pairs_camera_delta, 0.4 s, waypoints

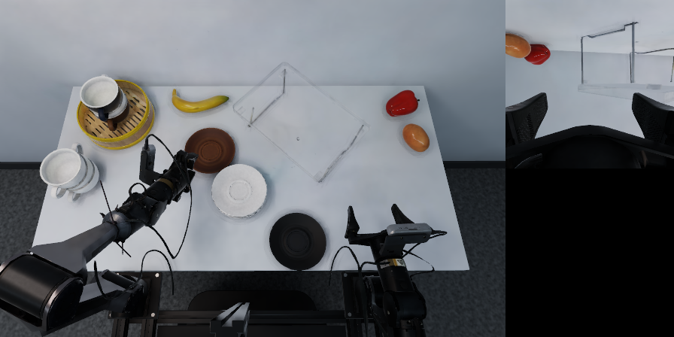R 291 103 753, -2 -76 64, -100 5 2, 100. L -167 -10 842, 29 -44 85, -24 83 51, 49. Camera 881, 0 -37 -93

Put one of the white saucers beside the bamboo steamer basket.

R: position x=+0 y=+0 z=+0 rotation rx=+0.0 ry=+0.1 rz=+0.0 grip=+1 | L: position x=+27 y=-7 z=+4 rotation rx=-3.3 ry=-0.4 rz=+3.3 grip=-43
